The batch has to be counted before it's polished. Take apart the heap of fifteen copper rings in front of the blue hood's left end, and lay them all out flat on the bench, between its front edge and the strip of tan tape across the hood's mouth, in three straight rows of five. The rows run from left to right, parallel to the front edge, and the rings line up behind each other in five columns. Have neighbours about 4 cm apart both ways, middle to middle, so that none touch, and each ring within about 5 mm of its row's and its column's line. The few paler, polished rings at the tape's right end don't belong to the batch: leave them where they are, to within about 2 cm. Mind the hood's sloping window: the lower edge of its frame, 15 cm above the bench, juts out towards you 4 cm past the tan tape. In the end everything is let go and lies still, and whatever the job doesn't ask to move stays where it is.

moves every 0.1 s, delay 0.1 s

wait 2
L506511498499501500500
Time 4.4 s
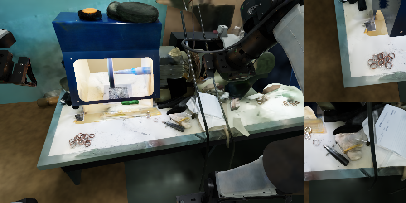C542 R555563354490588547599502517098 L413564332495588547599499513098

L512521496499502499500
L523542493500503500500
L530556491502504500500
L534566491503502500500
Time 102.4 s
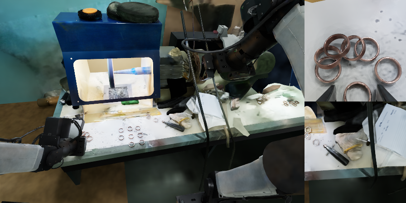C542 R555563354490588547599502517098 L436640337500577564600500501031

L501491502502500500489
L501482504505500499492
L503474505508501499492
L506469507511502499492
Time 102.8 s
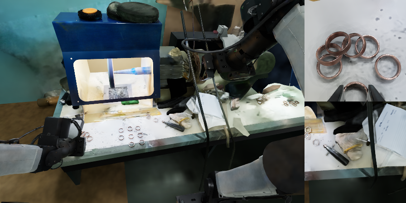C542 R555563354490588547599502517098 L436638336500577564600500501022

L525479502507508499490
L543491497502514500490
L561498495499518500490
L570497497500519500490
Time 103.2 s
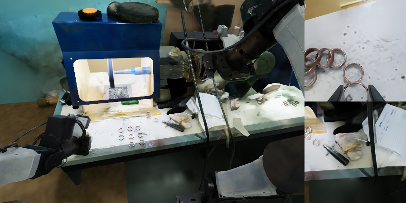C542 R555563354490588547599502517098 L446634336509573567599499487022

L573495501501518500490
L574488508504516499490
L559493511505511498490
L544500510504507499490
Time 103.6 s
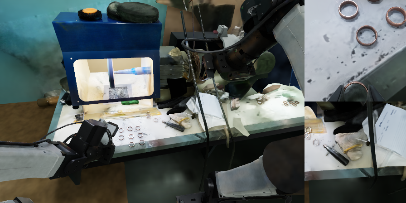C542 R555563354490588547599502517098 L471637332525576560592499462022

L523502510504501499490
L514498513506499497490
L508494514505498497490
L503498508502498500490
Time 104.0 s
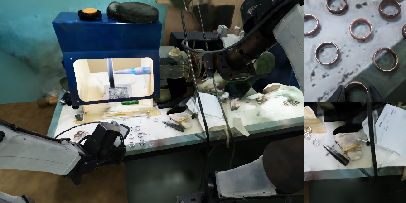C542 R555563354490588547599502517098 L479639333530574560590499457022

L502497506
L502495507
L502495507
L502495507
L502495507
L502495506
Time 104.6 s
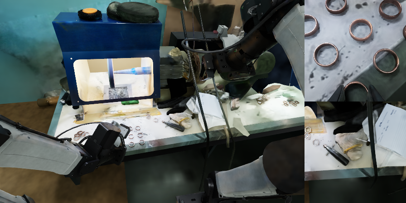C542 R555563354490588547599502517098 L479640334529574560590499457022

L502496505
L502496504
L502496504
L502496503
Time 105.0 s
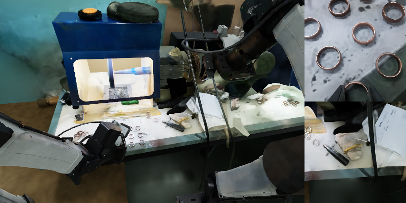C542 R555563354490588547599502517098 L479639335528574562591500458022

L502498501
hold
hold
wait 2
L501494501501500499514
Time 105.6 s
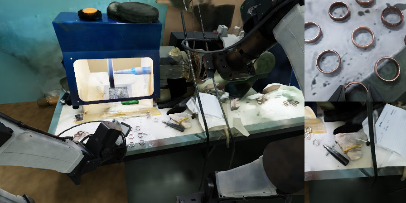C542 R555563354490588547599502517098 L479639335528573562591500459022

L501488502503500498511
L498476504505498496507
L495465507508496494500
L477467510506489494500
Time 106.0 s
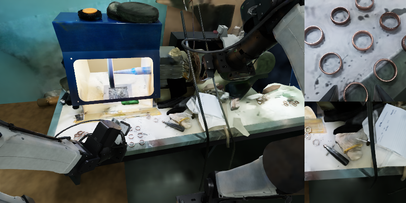C542 R555563354490588547599502517098 L479635335529571564591499459033

L461474511503482496500
L440487510498472499500
L430495509496467500500
L428501507494466501500
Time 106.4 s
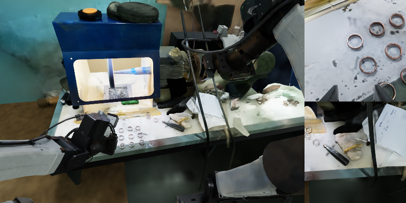C542 R555563354490588547599502517098 L467629337518571568597498477033

L431503504494467501500
L452504502496475500500
L469504500498482500500
L484502500500490500500
